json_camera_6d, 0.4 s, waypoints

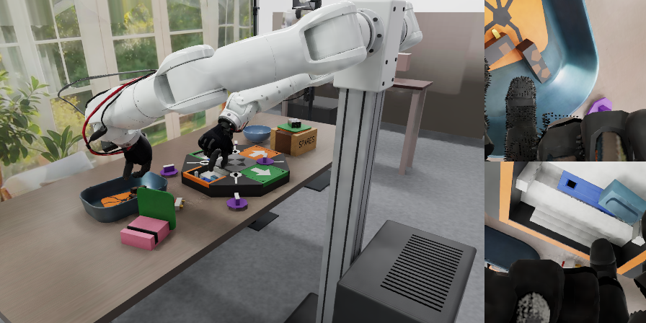R -88 18 1225, 15 97 20, 78 -24 58, 30, tips -11 -134 195, 2 -160 189, 0 -131 118, 8 -123 102, 20 -127 101. L -328 41 1071, -40 88 24, 30 -11 95, 25, tips -29 144 189, -13 166 183, -19 132 96, -3 134 89, 8 132 78. Camera 550, 0 -92 -38
{"right": {"position": [-0.088, 0.018, 1.225], "rotation": [-0.610, -0.072, 0.789, 0.779, -0.240, 0.580], "gripper": 0.030, "thumb": [-0.011, -0.134, 0.195], "index": [0.002, -0.160, 0.189], "middle": [0.000, -0.131, 0.118], "ring": [0.008, -0.123, 0.102], "little": [0.020, -0.127, 0.101]}, "left": {"position": [-0.328, 0.041, 1.071], "rotation": [-0.864, -0.452, 0.224, 0.305, -0.114, 0.945], "gripper": 0.025, "thumb": [-0.029, 0.144, 0.189], "index": [-0.013, 0.166, 0.183], "middle": [-0.019, 0.132, 0.096], "ring": [-0.003, 0.134, 0.089], "little": [0.008, 0.132, 0.078]}}

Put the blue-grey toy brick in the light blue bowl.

{"right": {"position": [-0.093, 0.040, 1.224], "rotation": [-0.606, -0.070, 0.792, 0.781, -0.240, 0.576], "gripper": 0.029, "thumb": [-0.011, -0.134, 0.195], "index": [0.002, -0.160, 0.189], "middle": [0.000, -0.131, 0.118], "ring": [0.008, -0.123, 0.102], "little": [0.020, -0.127, 0.101]}, "left": {"position": [-0.327, 0.041, 1.072], "rotation": [-0.865, -0.449, 0.224, 0.304, -0.116, 0.945], "gripper": 0.027, "thumb": [-0.027, 0.145, 0.189], "index": [-0.012, 0.164, 0.182], "middle": [-0.019, 0.132, 0.096], "ring": [-0.003, 0.134, 0.089], "little": [0.008, 0.132, 0.078]}}
